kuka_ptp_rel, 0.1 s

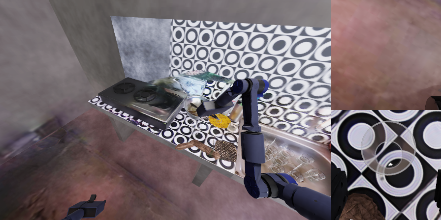R joints -23 94 88 -95 3 110 -9, 716 -236 219, 40 10 -91, 24 -97 -1, 41. L joints 74 89 -78 -82 10 46 -18, 390 425 -244, 42 0 -91, 1 -100 0, 82. Base. Head 0 42. Camera 255 0 681, 74 -1 -67, -1 -100 1

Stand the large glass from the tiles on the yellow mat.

R: GRIP(40.1)
SET_base({forward 4.5, left -0.9, turn_left 0.59})
